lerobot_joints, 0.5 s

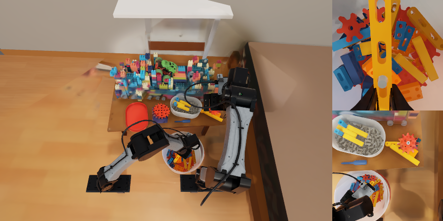R joints -12 77 98 -84 -6 -12, 274 -272 609, 47 0 -88, 1 -100 1, 98. L joints -65 137 76 -18 -5 -25, 198 -154 180, 17 -13 -98, -64 -77 0, 14. Camera -122 -49 1233, 50 -1 -86, -1 -100 0
{"right_j1.pos": -12.2, "right_j2.pos": 76.7, "right_j3.pos": 98.0, "right_j4.pos": -83.7, "right_j5.pos": -5.9, "right_j6.pos": -11.8, "right_grip.pos": 100, "left_j1.pos": -64.5, "left_j2.pos": 137.1, "left_j3.pos": 76.4, "left_j4.pos": -18.4, "left_j5.pos": -5.3, "left_j6.pos": -24.5, "left_grip.pos": 14}

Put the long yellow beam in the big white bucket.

{"right_j1.pos": -12.2, "right_j2.pos": 76.7, "right_j3.pos": 98.0, "right_j4.pos": -83.7, "right_j5.pos": -5.9, "right_j6.pos": -11.8, "right_grip.pos": 100, "left_j1.pos": -64.6, "left_j2.pos": 137.2, "left_j3.pos": 76.6, "left_j4.pos": -18.5, "left_j5.pos": -5.5, "left_j6.pos": -24.5, "left_grip.pos": 45}
